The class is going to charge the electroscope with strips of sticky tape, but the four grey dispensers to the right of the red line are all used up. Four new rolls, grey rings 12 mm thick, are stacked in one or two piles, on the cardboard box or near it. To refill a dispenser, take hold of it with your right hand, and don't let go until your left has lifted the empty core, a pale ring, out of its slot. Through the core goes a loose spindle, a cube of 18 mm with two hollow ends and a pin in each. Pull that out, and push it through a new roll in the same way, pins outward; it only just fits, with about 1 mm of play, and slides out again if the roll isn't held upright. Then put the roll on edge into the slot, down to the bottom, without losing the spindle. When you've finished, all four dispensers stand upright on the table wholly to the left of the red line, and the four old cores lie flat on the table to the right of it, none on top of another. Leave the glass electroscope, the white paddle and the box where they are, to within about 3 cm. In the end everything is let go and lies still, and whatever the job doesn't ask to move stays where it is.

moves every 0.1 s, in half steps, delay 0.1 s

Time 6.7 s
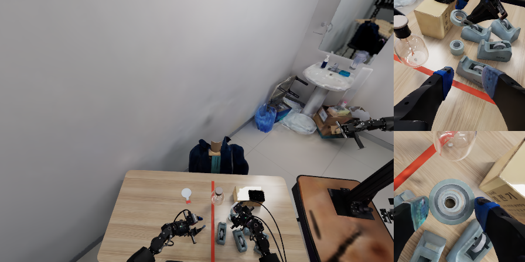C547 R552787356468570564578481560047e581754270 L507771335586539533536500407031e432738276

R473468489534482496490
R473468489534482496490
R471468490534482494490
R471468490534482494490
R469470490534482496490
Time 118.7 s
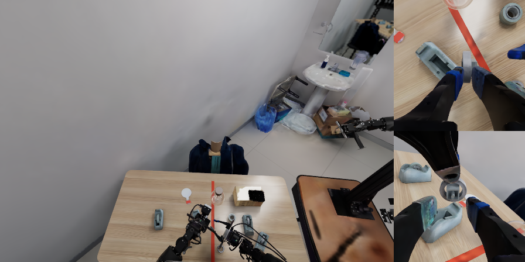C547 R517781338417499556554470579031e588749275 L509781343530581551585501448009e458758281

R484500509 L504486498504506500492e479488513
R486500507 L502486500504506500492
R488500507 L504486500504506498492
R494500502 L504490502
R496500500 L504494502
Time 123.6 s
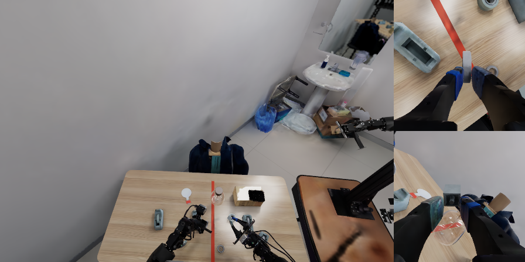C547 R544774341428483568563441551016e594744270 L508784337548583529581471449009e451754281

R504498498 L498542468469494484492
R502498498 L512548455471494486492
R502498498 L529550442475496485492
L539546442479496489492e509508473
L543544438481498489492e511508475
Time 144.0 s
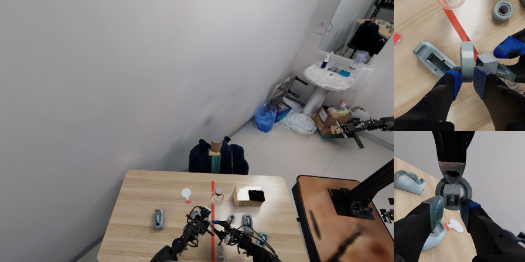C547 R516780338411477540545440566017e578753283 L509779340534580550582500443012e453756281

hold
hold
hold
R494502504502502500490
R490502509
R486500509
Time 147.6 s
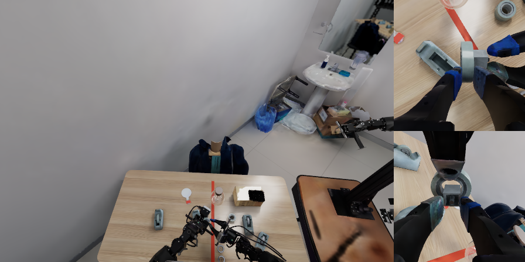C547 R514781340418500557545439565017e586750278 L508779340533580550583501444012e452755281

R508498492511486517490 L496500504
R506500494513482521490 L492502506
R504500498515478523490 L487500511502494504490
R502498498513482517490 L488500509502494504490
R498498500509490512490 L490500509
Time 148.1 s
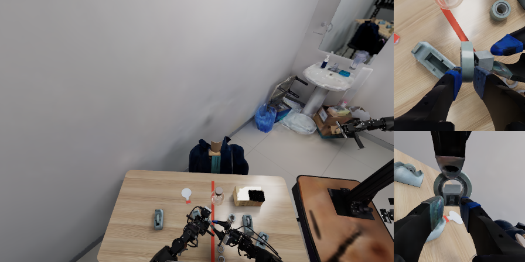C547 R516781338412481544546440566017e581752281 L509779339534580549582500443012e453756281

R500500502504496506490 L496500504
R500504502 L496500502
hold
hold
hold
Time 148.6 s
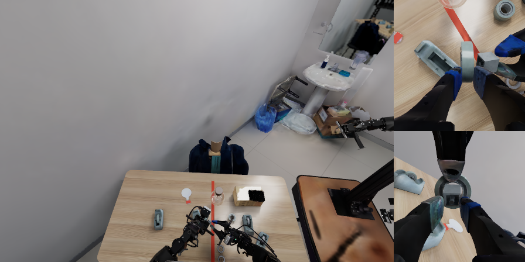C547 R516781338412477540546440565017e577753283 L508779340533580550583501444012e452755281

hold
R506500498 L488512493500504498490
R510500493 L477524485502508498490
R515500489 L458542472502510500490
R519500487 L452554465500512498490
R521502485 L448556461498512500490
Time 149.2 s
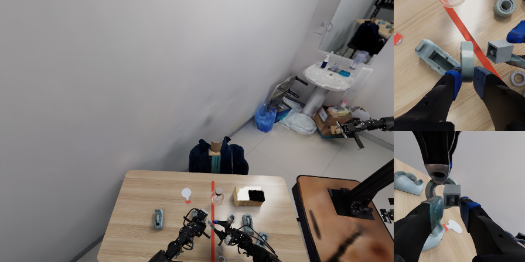C547 R517780337412476540546440565017e578753283 L504783338538577551580501439012e447753275

R517502489 L446560459498512500490
R512500491 L446560459500514500490
R510500491 L446560459498514500490
R506500494 L446558459498514500490
R504502498 L446558459500512500490
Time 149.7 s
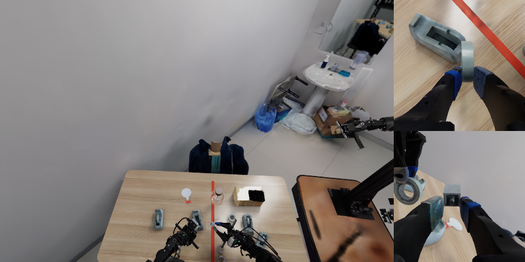C547 R520780335412476540546440566017e581752281 L494794331547574548572500430012e437744265

L446558459500512500490
L446558459498514500490
L448554463498512500490
L454548468500510500490
L469534474498508500490
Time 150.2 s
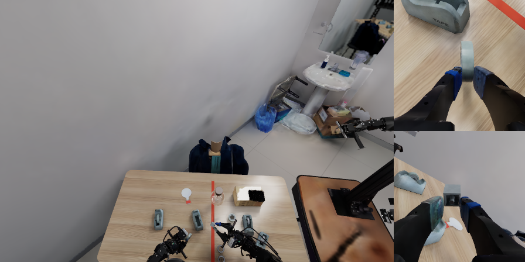C547 R520780335412476540546440566017e581752281 L482806324553571546564501423012e433739262

L477530477498506500490
L481526483500506498490
L483526483
L487520487498504498490
L496510492
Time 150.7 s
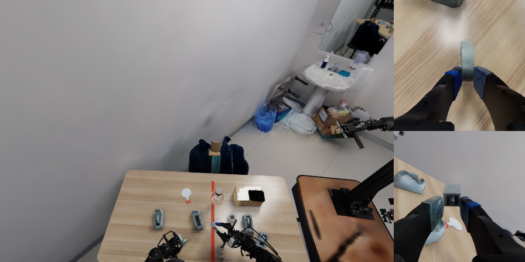C547 R520780335412476540546440565017e581752281 L476813319555572543560502420012e433739261

L502510496
L506512500
L506508500
L504504500
L504504500
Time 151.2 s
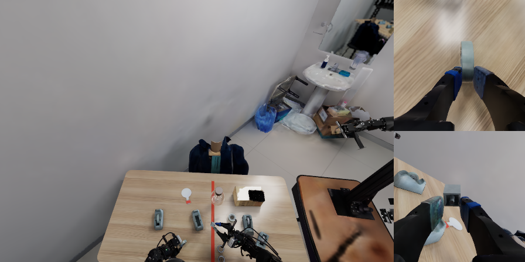C547 R520780335412476540546440565017e581752281 L475815319556572542560501420012e434740262

L506504498500502498514
L506502498500502498509
L504502498500500500506
L504500500
L506500498
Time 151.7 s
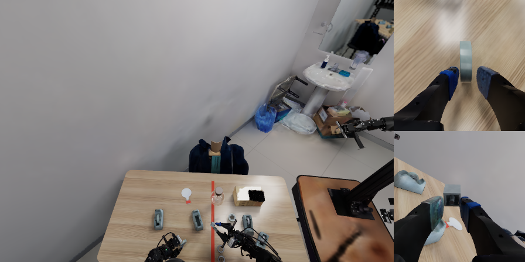C547 R520780335412476540546440565017e581752281 L475816319556571543559502420020e434740262

L506500498
hold
hold
L498496496
L494494494
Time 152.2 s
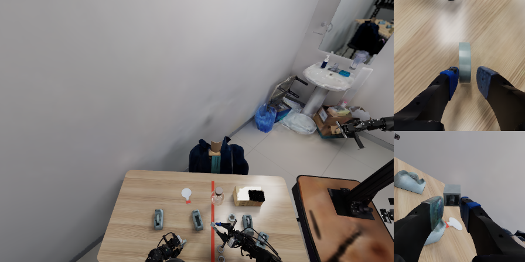C547 R520780335412476540546440565017e581752281 L475816319556571543559502420020e434740262

L492496494
L492498498
L494498502500500500481
L494498502500500500480
L494500502500500500488
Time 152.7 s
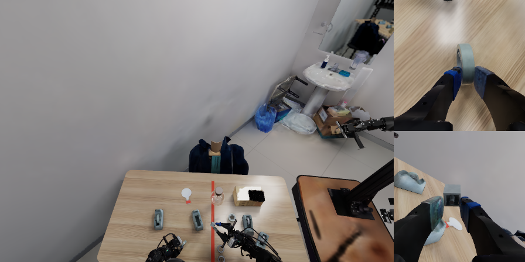C547 R520780335412476540546440565017e581752281 L476815317557571542559501419013e434740261

L494500502500500500488
L496500502500500500488
L496498502
hold
hold
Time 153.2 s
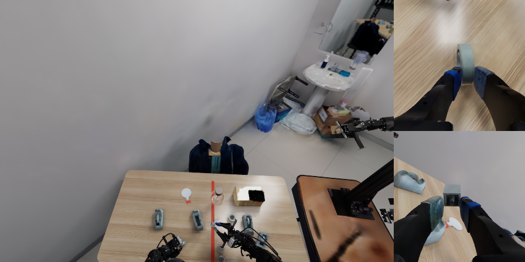C547 R520780335412476540546440565017e581752281 L475815318557571542559501419013e434740262

hold
hold
L498500502492500492490
L496502506483500487490
L495502510490498493490
L499500510
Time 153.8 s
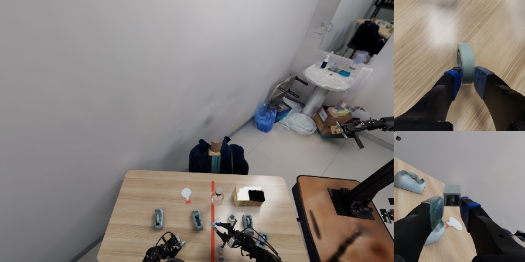C547 R520780335412476540546440565017e581752281 L474815318560570537559492420013e434740263

L504500500500500498518
L504500498500502500518
L502502498500502500515
hold
hold
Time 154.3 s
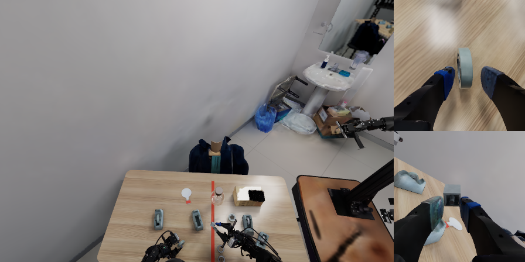C547 R520780335412476540546440565017e581752281 L474815319561570537559492420030e433740263

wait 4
L492490492508488508500
L481480483515476515500
L486488473507484510500
L491500476498496504500
L494500494
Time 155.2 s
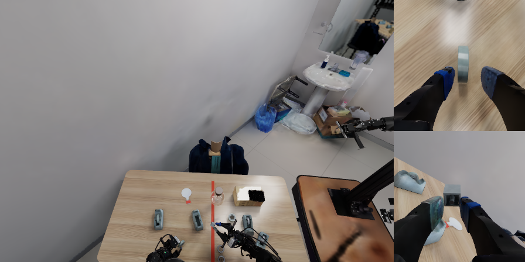C547 R520780335412476540546440565017e581752281 L473813317553570548567500426030e432737259

L492498502
L496498500
L496500500
hold
hold
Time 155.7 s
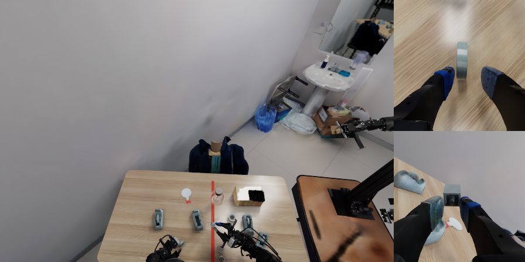C547 R520780335412476540546440565017e581752281 L472813316552571548567501426030e432736259

hold
L498502502
L498506504
L498510506
L500512508500502500500
L504510506
L504508506500504498500
L506506502500502498471
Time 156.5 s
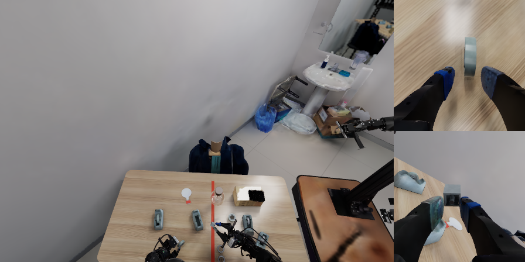C547 R520780335412476540546440565017e581752281 L470815318551572547567502426030e433738260

L506502502500502498471
L506500500500502498484
L506500500500502500489
L506502500500500500489
L504500500500500498489
hold
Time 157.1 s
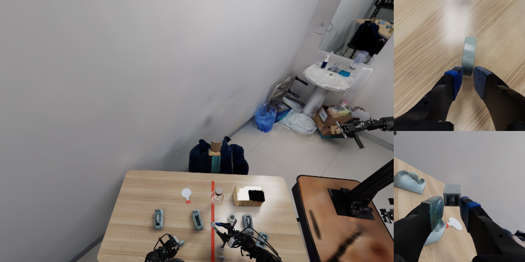C547 R520780335412476540546440565017e581752281 L471816318552571547566501425012e433738260

hold
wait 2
L500486500
L502474500
L512452507500496502490
L517438513498492506490
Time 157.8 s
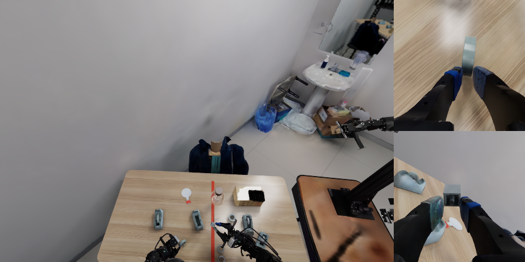C547 R520780335412476540546440565017e581752281 L472812318552571547567500426012e432737260

L519448509
L529460514498494502490
L537464522496488504490
L552452533500488502490
L556448539502486502490
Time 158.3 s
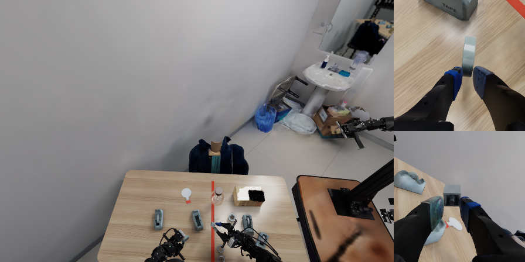C547 R520780335412476540546440565017e581752281 L479802322545575548572501431012e431734260

L558448539500484500490
L562450537500484498490
R498500500 L562450541500486500490
R494500502 L564448541502486500490
R492502504 L563444545504486500490
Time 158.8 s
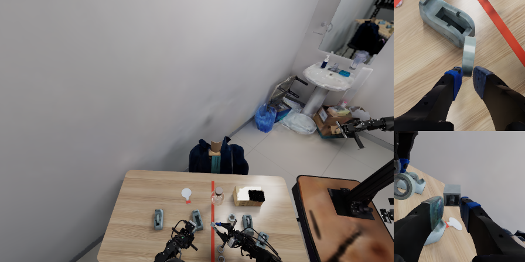C547 R520780335412476540546440565017e581752281 L491793329535579551581502441012e437744264

R496502504 L542462530504492498490
R492502506 L537466526504492496490
R488502509 L531472522500490500490
R486500509 L539468522500492498490
R490500507 L531470522502494500490
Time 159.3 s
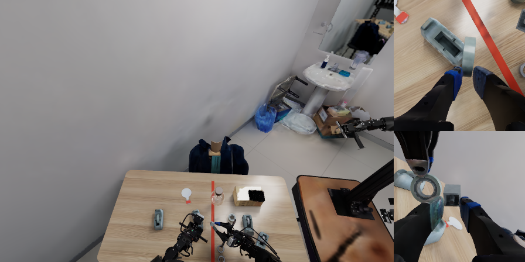C547 R519781336412476541546440565017e579753282 L500785335529580553586503449012e445752271

R492500506 L525476517502494500490
R494502506 L521482513
R494502506 L517486509500496498490
R494502504 L513488509
R492500502 L513490509500496500490
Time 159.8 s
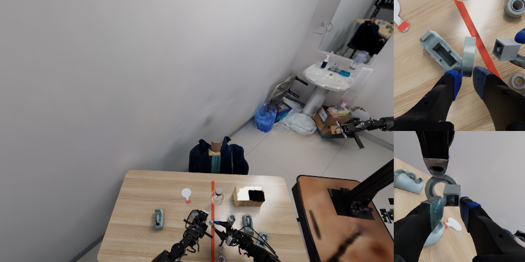C547 R518781338412476541547440565017e578753283 L505781338527580554588503452012e451756277

R492502502 L511490509
R492502504 L512490507500496500490
R494502504 L506494506
R498500502 L506496502
hold
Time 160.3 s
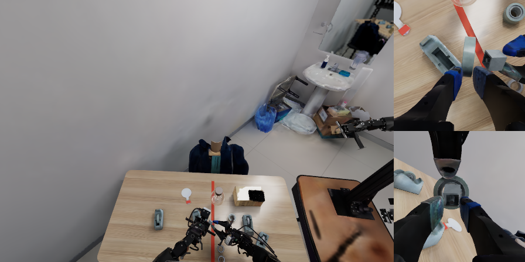C547 R517781338412475541547440565017e577753283 L508779339525580555589504454012e454757280

hold
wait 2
R490504507500496498490
R483508513500492496490
R487504511
R490498509
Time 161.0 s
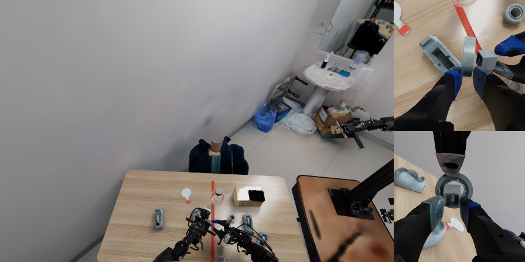C547 R515782340411478539544439566017e575754285 L508779339525580555589504454012e454757280

R492500504
R490500505
R490502507
R494502506498502498490
R496504506496504496490
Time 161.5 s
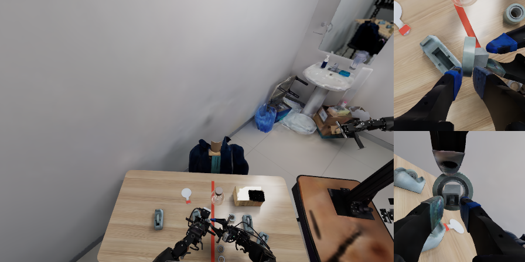C547 R513782341410478539544439566017e574754286 L507779339525580555589504455012e454757280

R496502502491512488490
R494500502487520481490 L502502498
R494496496483522477490 L506500496
R496494496483524475490 L504500496
R496496496489514485490
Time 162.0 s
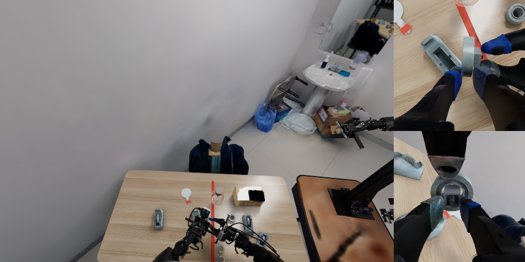C547 R511782343414495551543440567017e581752282 L507779340524580555589504455012e454757280

R498494496498504496490e503502484
Re495506490
hold
hold
hold
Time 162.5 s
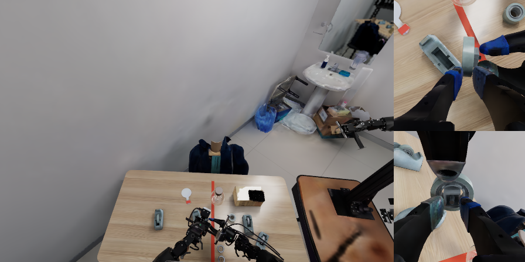C547 R512782342416501555543439567017e584751279 L508779339525580554589503454012e454757280

hold
R498500500500500502517
R500500502500500502517
R500500502500500500512
hold
hold
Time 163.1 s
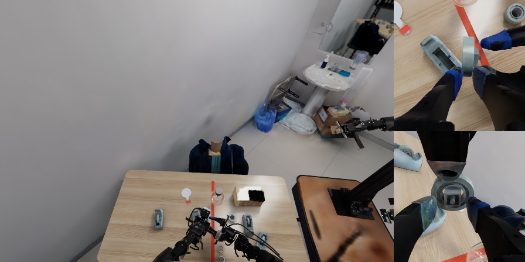C547 R511782342416501555543439567031e584751279 L507779339525580555589504455012e454757280

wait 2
R502500498
R504500498
R508500496
R508498492
R515500489
R519500485
R535502478498502500500 L498502500
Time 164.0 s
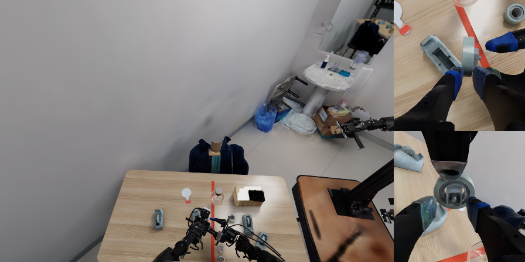C547 R513782341416501554543440567031e585750278 L507779339525580555589504454011e454757280

R547500471498504500500 L498506502498502498490e488492507
R549504483490512501500 L494510502496498498490e488494505
R544506496482518501500 L486514509498492502490
R536506508476524499500 L487518511498486500490
R533508514472526500500 L487524511498482500490
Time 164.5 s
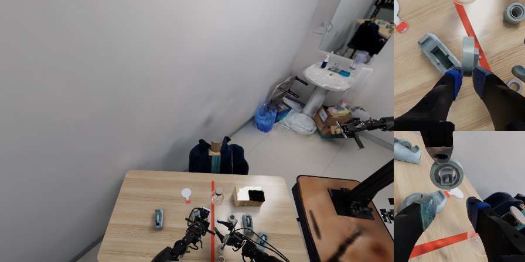C547 R523783338422505562550446568031e591747272 L507781340525581554590501457011e454756281

R529506516472526502500 L488528509496476500490
R529506516472526502500 L490528505496472500490
R531508516472526502500 L494528504494472500490
R531506516472526502500 L496528502494472500490e553522477
R529506516472528500500 L496526504492472500490e561524477
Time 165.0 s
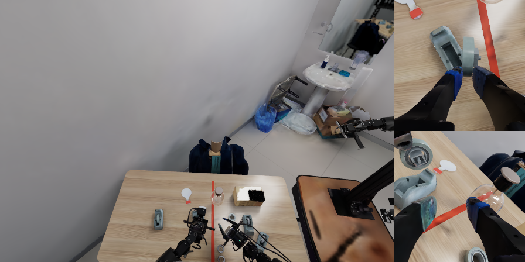C547 R531785343438522575566463565031e594745269 L503786343511581557597503478011e458758280

R529504516472528502500 L500528500490470497490
R529504518472528502500 L498528502488470499490
R533506520472528500500 L496524506488470499490
R531502520474528501500 L497520510490470499490e566510492
R531500522474528501500e492508500 L495516514492470498490e574508490
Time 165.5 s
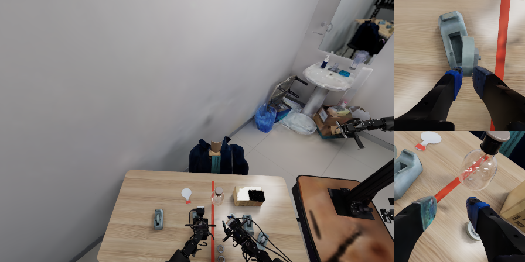C547 R539788347457543579581480555031e594744269 L501793345496586551600503503011e469762278

R529500522474528501500e490510505 L500522506490470495490
R527500523474528503500 L500526502488472495490
R525504519474526501500 L496518506490476499490
R529498526476528501500 L497510510494480498490e546496503
R527500525474528501500 L498506508496486498490e544496496
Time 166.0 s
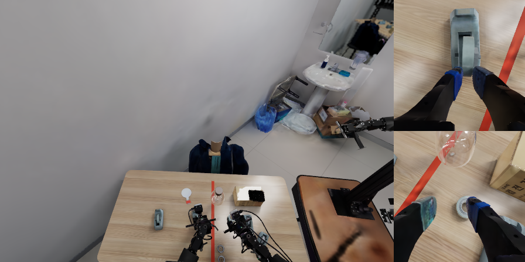C547 R547790351476563574592492537031e592746271 L500797347486589543597503525011e480762278

R527502527474528501500 L504506502496490496490
R523528525474530501511 L504506498
R517548525474530501511
R507562516478524501523
R501554512484516501518
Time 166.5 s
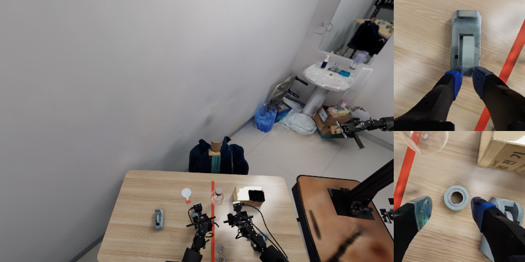C547 R553797356492578561599499515045e587749279 L500798347485590541595502530011e485762278

R498548504488510501510 Le512498493
R500538504490510501500e468518508 Le514498493
R500530504492508500500e470516506
R498522502494506502500
R498522498494504500507
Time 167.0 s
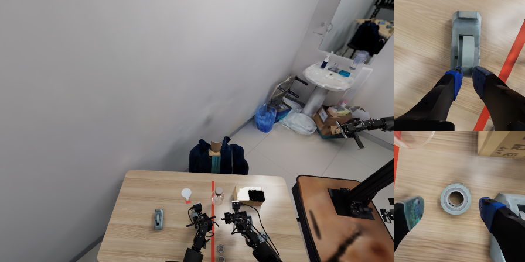C547 R553806358496583555600500506058e580752282 L500798348485590540595502531011e487762278

R500518500496504498507
R500518502496504500500
R500516504496504500500
R500514504496504500500
R498510504
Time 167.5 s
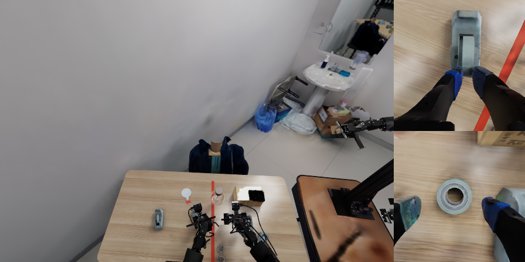C547 R553811357498586551600500503064e577753283 L500798347485590540595502531011e487762277

R498504502
hold
hold
hold
L498506500498502500490
L496514500494502502490
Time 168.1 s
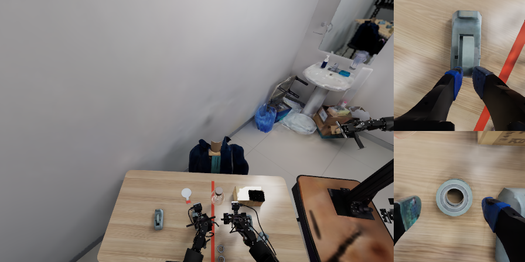C547 R553812357499586551600500502064e576754284 L500798347485590540595502531011e487762278

L496518502492500500490
L496516504494500498490
L492512506496500498490
L490512503
L492510504496500500490
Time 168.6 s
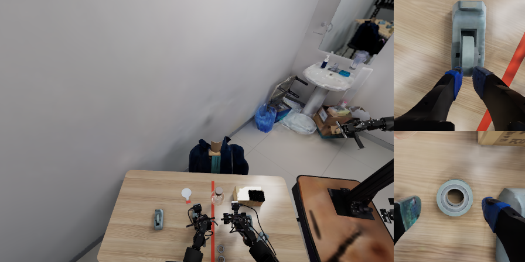C547 R553812358499586551600500502064e576754284 L500803347486593535595503530011e487761279

L494512502494500498490
L496512504
L496512506496498498490
L502510508
L507506510496500500490
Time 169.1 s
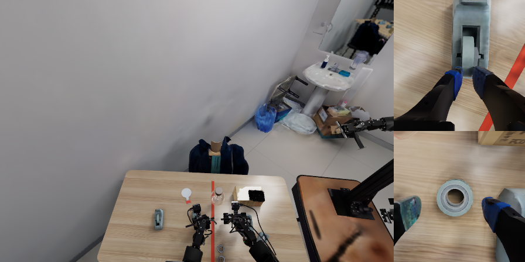C547 R553812358499586551600500502064e576754284 L499806347487594531595504530011e487761280

L509504510
L509504510498500498490
L506506506
L504504502e491500511
Le488500509
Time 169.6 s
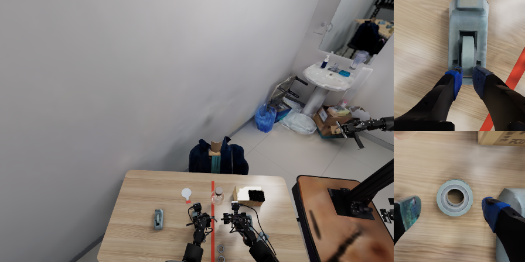C547 R553812358499586551600500502064e576754284 L500808348487595530595504530011e488761282

hold
L498502498
L498502498
L498502498
hold
hold
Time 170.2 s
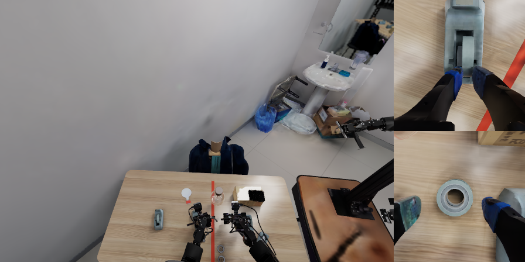C547 R553812358499586551600500502064e576754284 L501808348488595529595503530011e487761283

hold
R502512500 L494498498
R502524500 L490496499
R504534496 L488498499
R502534496 L490500499
R502530496 L496500498
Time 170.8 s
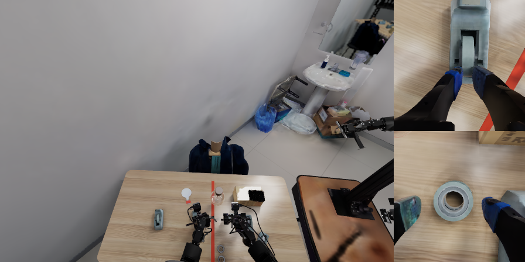C547 R554816358499586552600500502064e575754284 L499808348487595528595504530011e486761283

R500524496 L498502500
R500514496 L500502500500500498520
R500506498 L500500500500500498520
L500500500500500500516
hold
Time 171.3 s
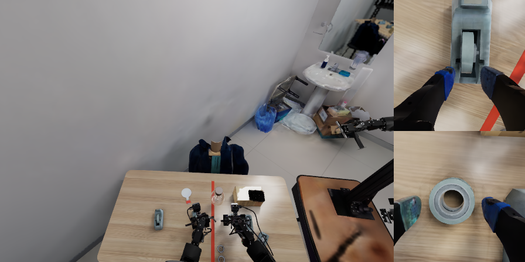C547 R554819358499586551600500502064e573755285 L499808348488595528595504530029e485761283

hold
hold
hold
L500500500502504496520
L500500500504506494520
L498502500502504496529
